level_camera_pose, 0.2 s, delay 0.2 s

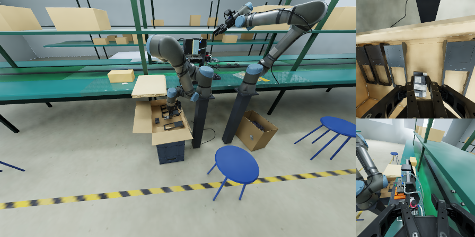R 350 76 1384, -81 57 9, -3 -19 98, 62. L -77 726 933, -7 98 21, 20 22 -96, 36. Camera 1254, 0 63 78, 100 0 0
R588519596419557509497481598062 L481681483493598521520522404036

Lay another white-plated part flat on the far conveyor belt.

R591481580415551512494467594062 L481681483493598521520522404000
